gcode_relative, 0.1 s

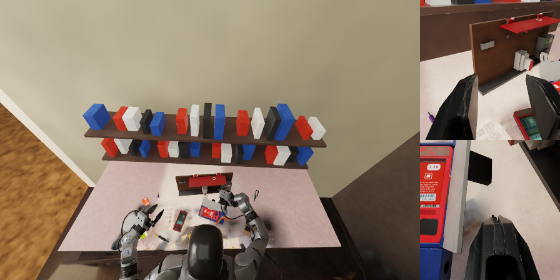R 343 -60 43, 16 68 -71, 97 -25 -2, 0. L 235 263 179, 86 -51 -5, -51 -86 1, 42. Camera -69 12 1021, 70 1 -72, 4 -100 3

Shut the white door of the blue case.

T1 G91 G1 X-4.7 Y1.4 Z7.7 A0.0 B-0.1 C-0.2 S0.0
T2 G91 G1 X0.0 Y0.0 Z0.0 A0.0 B0.0 C0.0 S41.4
